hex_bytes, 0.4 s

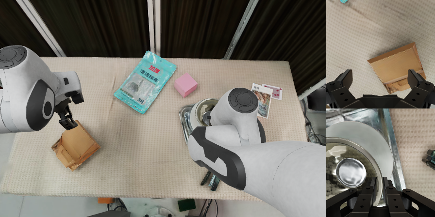R 190 792 228, 1 100 7, -3 7 -100, 10. L -308 702 259, 0 100 0, 37 0 -93, 85. Camera 892, 0 93 37, 100 -1 0

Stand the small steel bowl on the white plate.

8277F381A800800800FEC800800800800800800018
